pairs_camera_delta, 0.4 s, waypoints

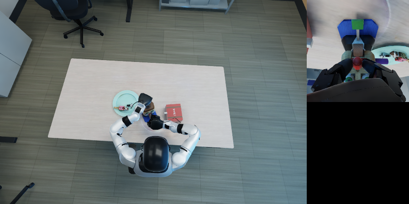R -7 129 1018, -28 -39 88, -92 36 -13, 15, tips -9 71 129, -8 92 127, -47 41 57. L -47 18 979, -3 31 95, 62 -74 26, 26, tips 3 66 123, 3 101 129, 45 46 56. Camera 1132, 1 -32 -95

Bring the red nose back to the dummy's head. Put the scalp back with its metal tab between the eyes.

R: position x=-4 y=-11 z=+4 rotation rx=-0.3 ry=-0.2 rz=+0.3 grip=-15 index index_x=+0 index_y=+0 index_z=+0 | L: position x=+0 y=+0 z=+0 rotation rx=-0.3 ry=-0.2 rz=+0.0 grip=-26 index index_x=+0 index_y=+0 index_z=+0 middle middle_x=+0 middle_y=+0 middle_z=+0
